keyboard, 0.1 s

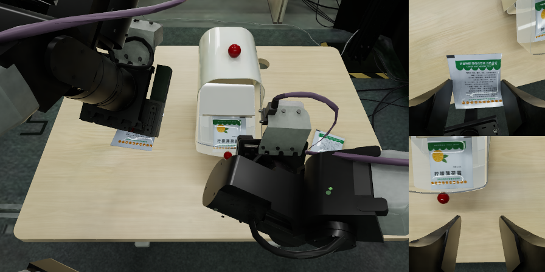R 98 443 252, 0 51 86, 100 5 -2, 50. L -107 369 294, 16 83 53, 96 0 -28, 65. Camera 567, 1 81 59, 100 -1 0

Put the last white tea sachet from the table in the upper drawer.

R> d13 w1 k2 e2 z5 L> d13 f1 w1 q1 x6
